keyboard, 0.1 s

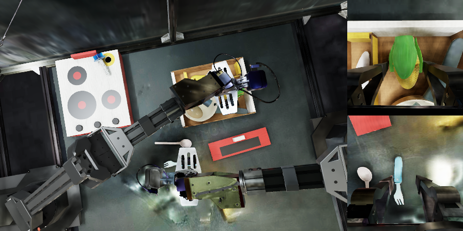R 47 718 -113, 1 100 0, 2 0 -100, 33. L 180 746 130, 40 91 8, 20 0 -98, 53. Camera 767, 0 100 7, 100 0 0

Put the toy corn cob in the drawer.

R> f7 w1 x1 L> r10
